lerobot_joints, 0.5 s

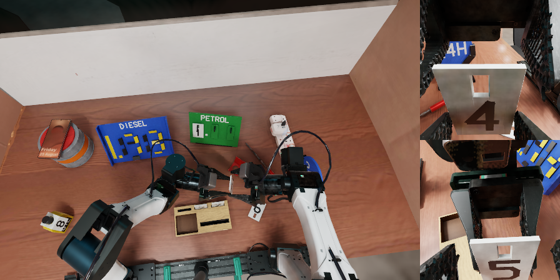R joints -8 69 47 -57 -66 -77, 225 -129 206, 22 89 -40, 97 -24 0, 72. L joints -38 104 45 45 66 13, 230 -114 169, -24 -97 -11, -97 24 0, 43. Camera 49 -50 878, 45 -3 -89, -10 -99 -2
{"right_j1.pos": -8.2, "right_j2.pos": 69.0, "right_j3.pos": 47.3, "right_j4.pos": -56.6, "right_j5.pos": -66.3, "right_j6.pos": -76.7, "right_grip.pos": 75, "left_j1.pos": -38.5, "left_j2.pos": 104.1, "left_j3.pos": 45.3, "left_j4.pos": 45.1, "left_j5.pos": 66.1, "left_j6.pos": 13.2, "left_grip.pos": 45}

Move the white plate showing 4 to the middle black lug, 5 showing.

{"right_j1.pos": -8.1, "right_j2.pos": 69.0, "right_j3.pos": 47.3, "right_j4.pos": -56.4, "right_j5.pos": -66.3, "right_j6.pos": -76.6, "right_grip.pos": 37, "left_j1.pos": -38.5, "left_j2.pos": 104.0, "left_j3.pos": 45.3, "left_j4.pos": 44.9, "left_j5.pos": 66.0, "left_j6.pos": 13.3, "left_grip.pos": 34}
